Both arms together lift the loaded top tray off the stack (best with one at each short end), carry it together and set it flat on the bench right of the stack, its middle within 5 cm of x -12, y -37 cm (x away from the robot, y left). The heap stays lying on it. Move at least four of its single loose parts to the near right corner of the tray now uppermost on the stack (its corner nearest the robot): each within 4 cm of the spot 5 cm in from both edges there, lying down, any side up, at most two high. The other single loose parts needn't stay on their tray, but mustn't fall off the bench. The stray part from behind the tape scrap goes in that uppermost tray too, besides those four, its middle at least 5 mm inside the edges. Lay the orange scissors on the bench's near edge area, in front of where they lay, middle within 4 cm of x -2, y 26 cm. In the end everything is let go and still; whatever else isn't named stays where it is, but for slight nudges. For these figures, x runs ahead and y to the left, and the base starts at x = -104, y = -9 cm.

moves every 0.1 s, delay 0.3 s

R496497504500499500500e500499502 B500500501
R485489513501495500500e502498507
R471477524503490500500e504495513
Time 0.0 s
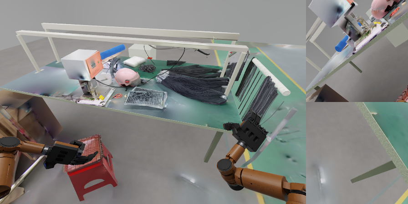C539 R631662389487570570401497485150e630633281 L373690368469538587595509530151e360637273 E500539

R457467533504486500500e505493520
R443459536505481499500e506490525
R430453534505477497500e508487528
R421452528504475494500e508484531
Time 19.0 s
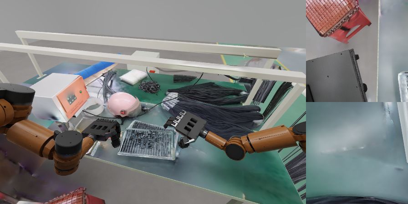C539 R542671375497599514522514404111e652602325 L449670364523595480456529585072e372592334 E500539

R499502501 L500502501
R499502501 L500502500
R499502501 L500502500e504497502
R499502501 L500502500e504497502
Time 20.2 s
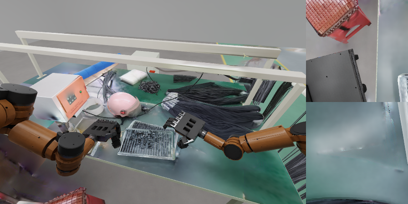C539 R541673376497599513523514404111e650603325 L449673365523595480455529585072e374592334 E500539

R499503501 L500502501
R500502501 L500502500
R500502501 L500502500
R499502501 L499502500
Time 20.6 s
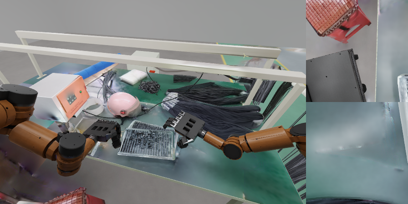C539 R541674377497599513523514404111e650604325 L449674365523595480455529585072e374592333 E500539

L499502500
R500501501501499500500 L500502501
R500502501
R500502501 L500502500
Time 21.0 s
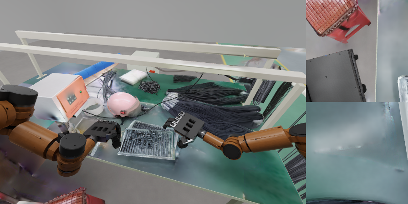C539 R541675377497599513523514404111e649604325 L449674365523595480455529585072e374593333 E500539

R499502501 L500502500500499500500
R499502501 L500502500
R499502501 L500502500
R499502501 L500502501
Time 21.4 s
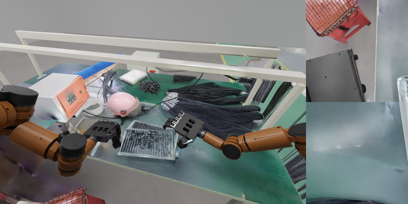C539 R541676378497599514524514404111e649604325 L449675365523595480455529584072e374593333 E500539

R499502501 L500502501
R500502502 L500502500
R500502502 L500502500
R499502501 L500502500
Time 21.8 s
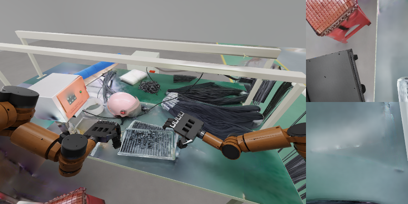C539 R541677378497599514524514404111e648605325 L449676365523595481454529584072e374594333 E500539

L500502501
R499502501 L500502501
R499502501500499500500 L500502500
R500502501 L500502500
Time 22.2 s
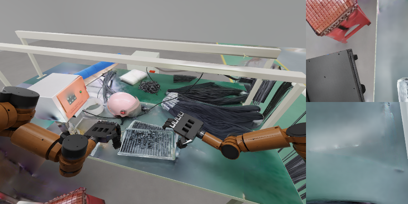C539 R541678379497599514524514404111e647605325 L449677366524595481454529584072e374594333 E500539

R500502502 L499502500500499499500
R499502501 L499502500
R499502501 L500503500e503497502
Le504497502
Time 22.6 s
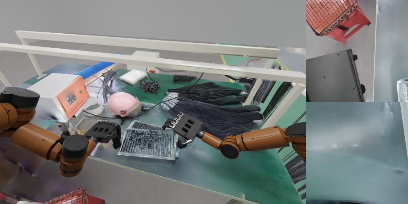C539 R540679379497599513525514404111e647605325 L449678366524595481454529584072e374595332 E500539

R500501500e501504496 L500501501
R500502500e501505496 L500502501
R500502500 L500502500
R500502500 L500502499
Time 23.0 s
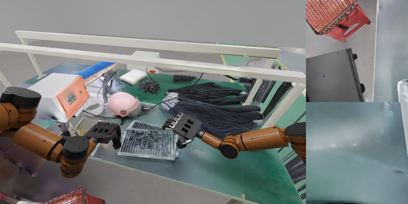C539 R540679380497599514525514404111e646605325 L449678366525595481454529584072e375595332 E500539

hold
R500502500 L500502500
R500502500 L500502500
R499502499 L500502500
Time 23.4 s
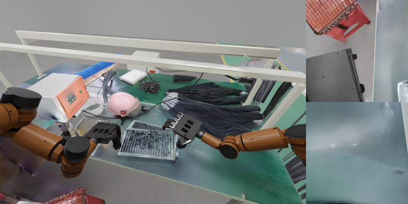C539 R540680380497599514525514404111e646606324 L449679366525595481454529584072e375595332 E500539

R499503499 L500503500
hold
R500501500 L500501500
R500502500 L500502500
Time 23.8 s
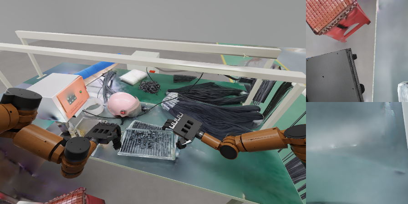C539 R540681380497599514525514404111e646607324 L449680366525595481454529584072e375595332 E500539

R500503500 L500503500
R500503500 L500502500
hold
R500501500 L500502500
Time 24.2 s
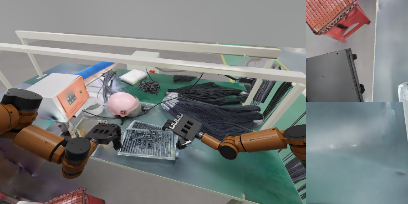C539 R540682380497599514525514404111e645607324 L449681366525595481454529584072e375596332 E500539

R500502500 L500503500
R500500500 L500500500
R500500500 L500500500
hold
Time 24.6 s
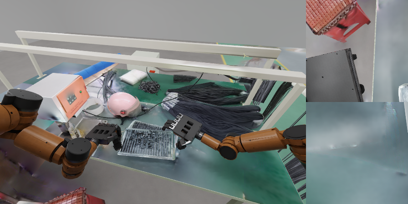C539 R540682380497599514525514404111e645607324 L449682366525595481454529584072e376596332 E500539

hold
hold
R500499500 L500499500
hold
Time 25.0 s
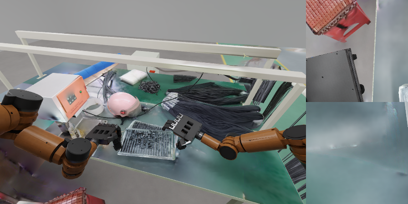C539 R540682380497599514525514404111e645607324 L449682366525595481454529584072e376597332 E500539

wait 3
R498500500 L502500500
R496499500 L504500500
R496499500 L504500499
R497499501 L504500499
R497499501 L504500500
R497500500 L503500500
L502500499
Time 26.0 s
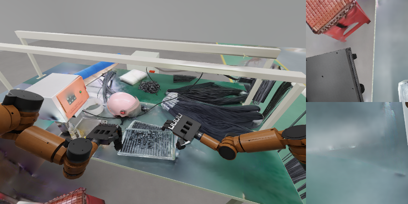C539 R539682380497599514525514404111e644608324 L450682366524595481454529584072e377597331 E500539

R498499500
R498499500
R498499500 L501500499
R497499501 L502500499
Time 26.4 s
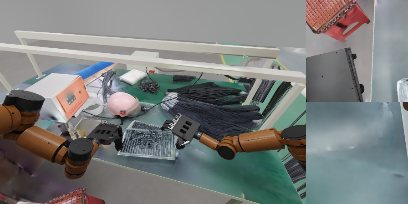C539 R538682380497599514525514404111e643608324 L451682366524595481453529584071e377597331 E500539

R497499501 L502499500
R497499500
R498499500
R498499500
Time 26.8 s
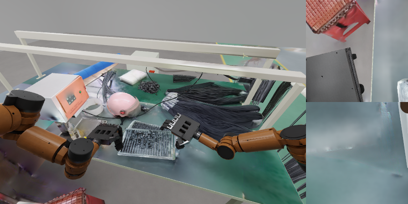C539 R537682380497599514525514404111e642608324 L451682366524595481453528584072e378597331 E500539

R498499500
R497499500
R497499500
R497499499
R498499499
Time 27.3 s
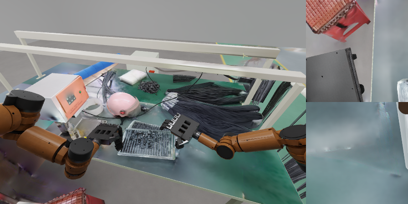C539 R537682380497599514525514404111e642608324 L451682366524595481453528584072e378597331 E500539

hold
L502499499
L502499499
hold
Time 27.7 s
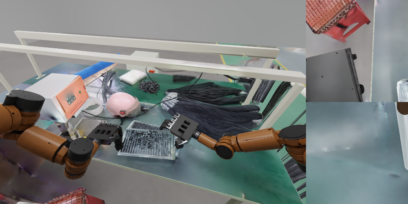C539 R536682381497599514525514404111e641608324 L451682366524595481453528584071e378597331 E500539

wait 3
R500498499 L502498500
R501496499 L502497500
R500491500 L501491500
R500500500500500500500 L500500500 B500500500
R500500500 L500500500
R503500500 L499496498
R502499499 L500503500
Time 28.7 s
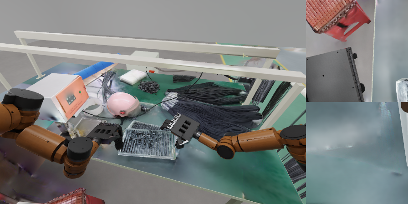C539 R537682381498599515525515404111e642608324 L451680366524595481454529584071e377596332 E500539

R501500499 L500505500
hold
hold
hold
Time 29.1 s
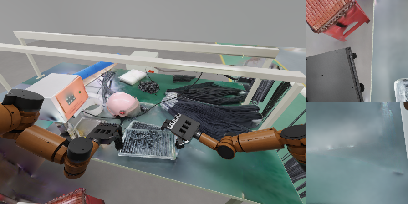C539 R538682380498599515525515404110e643607324 L451681366525595481453529584072e377596332 E500539

L500501500
L500502500
R499500500 L500502500
L500502500
L500502500
R499500500
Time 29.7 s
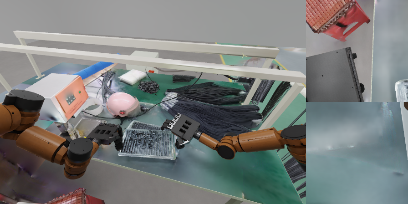C539 R538682380497599514525515404110e643607324 L451681366525595481454529584072e377597331 E500539

R498499501
R498499501
R498500500
R498500500
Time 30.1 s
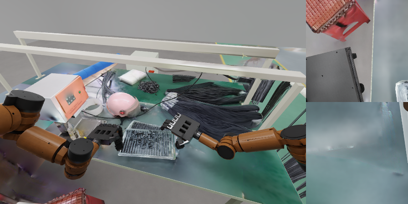C539 R537682380497599514525514404111e643608324 L451682366525595481454529584072e377597331 E500539

R497500500
R498500500
hold
hold
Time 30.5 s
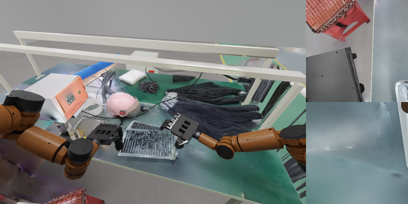C539 R537682381498599514525515404111e642608324 L451682366524595481454529584072e377597331 E500539

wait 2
R502499500
R503498500 L499500500
R504498500
R504499500
R502500500
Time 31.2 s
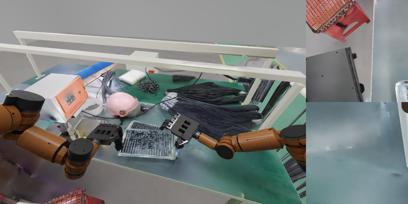C539 R537681380498599514525515404111e642608324 L451682366525595481454529584072e377597331 E500539

R501499500 L499498500
R500497500 L499495500
R499498500 L500497501
R498500500
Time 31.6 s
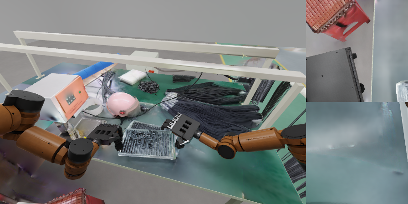C539 R538681380497599514525515404111e643607324 L451682366525595481454529584072e377597331 E500539

R498500500
R498499500 L501500500
R497499501
R497500501
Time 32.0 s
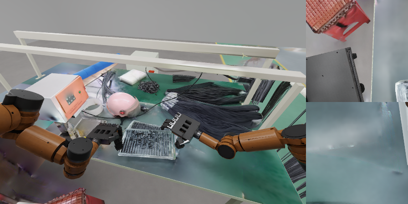C539 R538681380498599514525515404111e643607324 L451681366525595481454529584072e377597332 E500539

R497500500
R497500500
R498500500
R498499500
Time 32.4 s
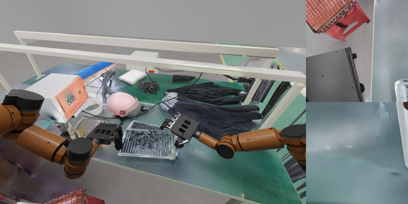C539 R537681381498599514525515404111e643607324 L451681366525595481454529584072e377597332 E500539

hold
hold
hold
hold
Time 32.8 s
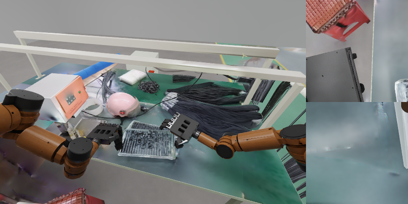C539 R536681381498599514525514404111e642607325 L451681366524595481454529584072e377597332 E500539

R498499500 L500498500
R495497501 L500497499
R496491501 L501492500
R498487500 L501487500
R499488502500499500500 L501488498500499500500
R499490504500497500500 L502491496500497500500
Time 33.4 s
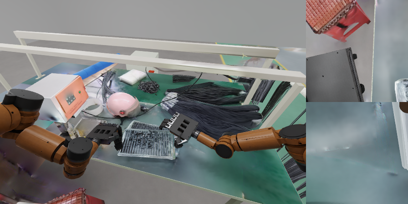C539 R535680381498599515525515404111e642607325 L450680366524595481453529584071e377596332 E500539

R499494504 L502494496
R499497503501498500500 L502497497500498499500
R498497502 L502498498
R499497503500498500500 L502498497500499500500
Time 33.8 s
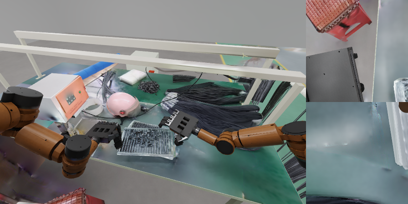C539 R535675382498599514527514405111e643604327 L451676365524595481451528582071e378595333 E500539

R499498502 L502498497
R500498503e502502498 L502498498500498499500
R499499501500499500500e502503497 L501498498
R499498501 L502499498
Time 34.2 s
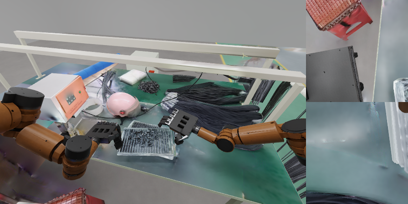C539 R534675383498599515530515406111e643603328 L451675364524595482449528581071e379595332 E500539

R499498502500499500500 L501499498500499500500
R499498502500498500500 L501499498
R499498502 L502499498500499500500
R499498502500499500500 L502499498
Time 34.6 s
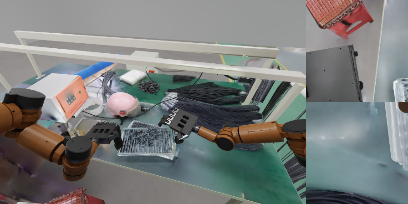C539 R534674383498599515531515406111e644603327 L451674363525595482448529580071e380596332 E500539

R499499502 L502499498500499499500
R499498502500498501500e501503498 L501498498
R499498501e501503498 L501498498500498500500
R499499502 L501499498
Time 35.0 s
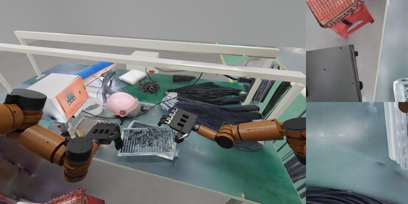C539 R534674384498599515533514407111e643602328 L451674362525595483446528579071e382596332 E500539

L502500499
hold
hold
hold
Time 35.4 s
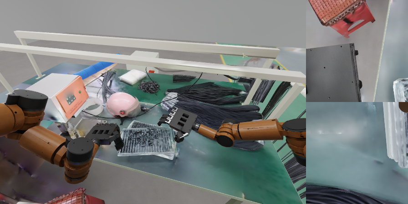C539 R534673385497599515535515407111e643602328 L451674361525595483444528578071e383597331 E500539

B498495498
B496491496
B494487495
B492483495
B491482495
B491481496
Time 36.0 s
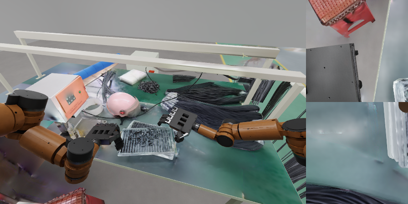C539 R534673385497599515535515407111e644602328 L452674361525595484444528578071e384597331 E500539

B491481495
B491481494
B491481494
B491480494
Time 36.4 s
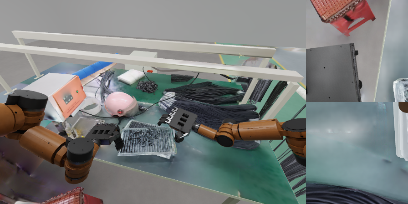C539 R530668385497599515534515407111e639597327 L447668362525595483445528578071e378592333 E500539

B491480494
B491480494
B491481494
B491481494
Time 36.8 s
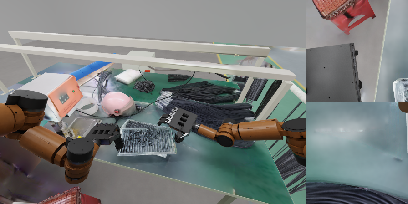C540 R530674383497599515534515407111e639603326 L448674360525595483444528578071e379598330 E500539

B491481494
B491481494
B491481494
B491481494
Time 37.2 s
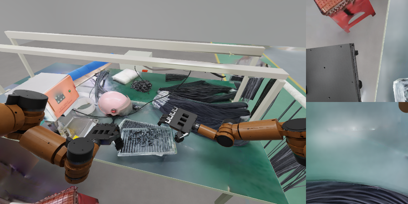C539 R531672382497599515534515407111e640601325 L448672359525595483445528578071e380596329 E500539

B490481494
B490481494
B490481494
B491481494
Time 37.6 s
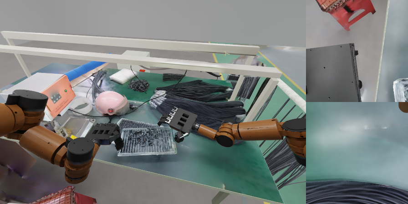C539 R530670387497599515535515407111e640598330 L448670363525595484444528578071e380593333 E500539

B491480494
B491480494
B491480494
B491481494
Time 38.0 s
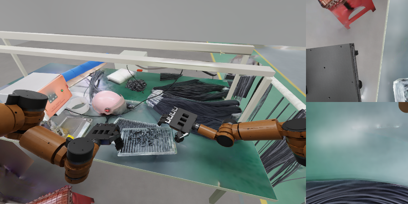C539 R530670384497599515533515407111e639598325 L448670361525595483445528579071e379593332 E500539

B491481494
B491481494
B491481494
B491481494
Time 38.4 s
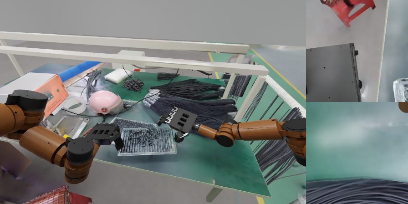C539 R531669387497599515535515407111e641598330 L449670363526595484444528578071e380593332 E500539

B491481494
B491481494
B491481494
B491480494
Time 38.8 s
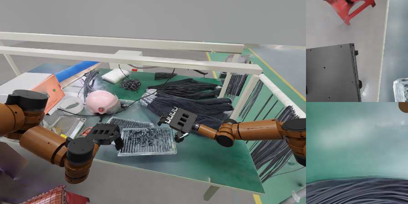C540 R531671384497599515534515407111e641600327 L449671361525595483444528578071e380595331 E500539

B491480494
B491480494
B490481494
B490481494
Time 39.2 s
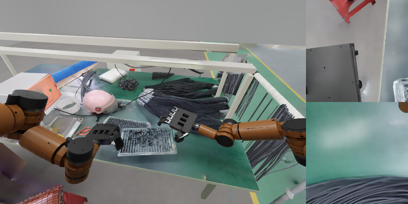C539 R531670386497599515535515408111e640598330 L448670362526595484444528578071e380593331 E500539

B491481493
B491481494
B491481494
B491481494
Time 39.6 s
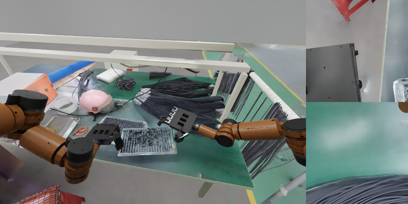C539 R532671385497599515533515407111e640600326 L449671362525595483445528579071e380594333 E500539

B491481494
B491480494
B491480494
B491480494
